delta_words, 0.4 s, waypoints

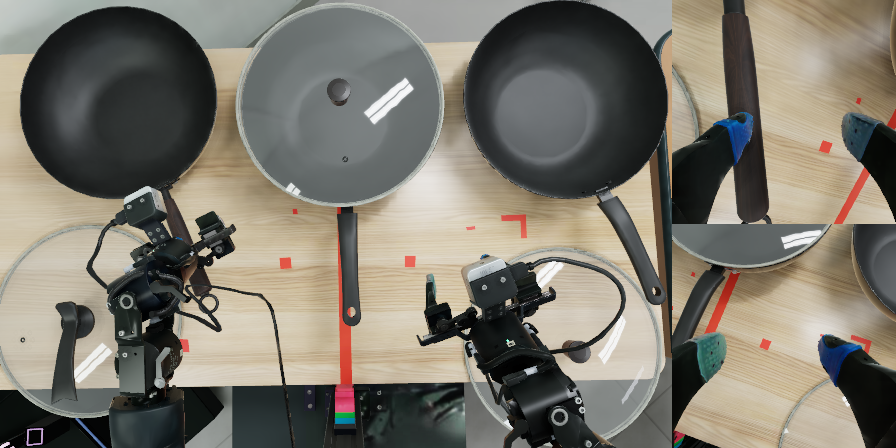R 148 635 -5, -24 71 66, 94 -1 34, 66. L -218 725 49, 2 91 41, 89 -20 40, 65. Camera 851, -2 100 9, 100 2 0

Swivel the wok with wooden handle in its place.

R right 0 close 1 L left 53 down 1 away 6 tipnear 1 ccw 4 tipright 1 open 1
